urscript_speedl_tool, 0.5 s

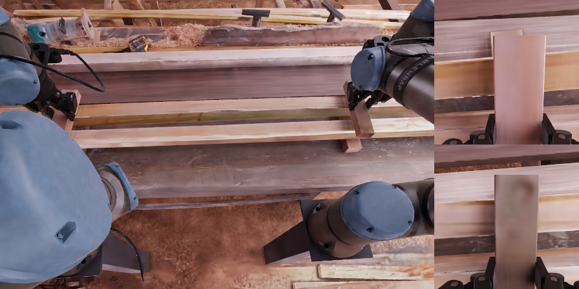R 432 631 457, 1 100 -1, 100 -1 0, 40. L -409 632 406, 0 100 0, 100 0 0, 45. Camera 757, 2 89 46, 100 -3 0

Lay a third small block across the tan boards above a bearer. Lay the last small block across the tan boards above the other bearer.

speedl(in_tool([0.005, 0.006, 0.010, 0.00, 0.00, -0.08]), a=5) # right
rq_move(253) # right
speedl(in_tool([0.001, -0.005, 0.011, 0.00, 0.00, -0.08]), a=5) # left
rq_move(240) # left
